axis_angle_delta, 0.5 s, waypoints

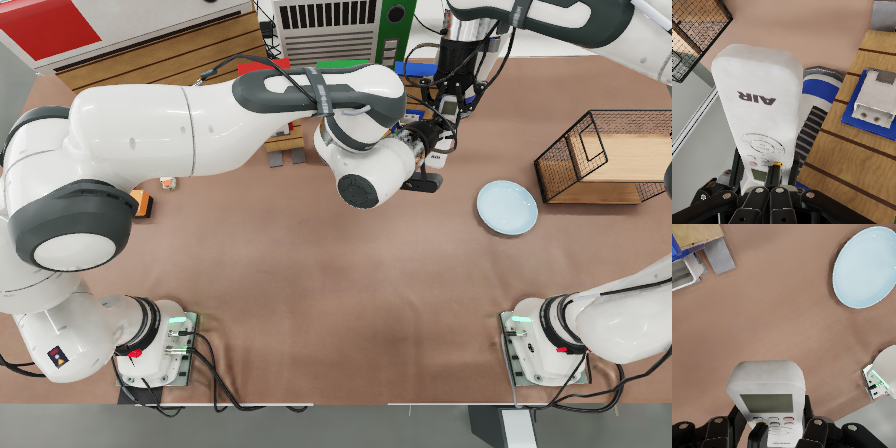R 432 -230 328, -46 -5 -89, -39 -88 25, 48. L 423 -209 340, 72 -56 -41, 36 81 -47, 0. Camera -53 22 929, 36 1 -93, 0 -100 -1

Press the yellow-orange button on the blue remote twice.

right position: 0.0 0.0 0.1; rotation: -0.09 -0.93 0.36 0.2; gripper: 0.9
left position: -2.1 1.3 2.4; rotation: -0.15 -0.49 -0.86 0.5
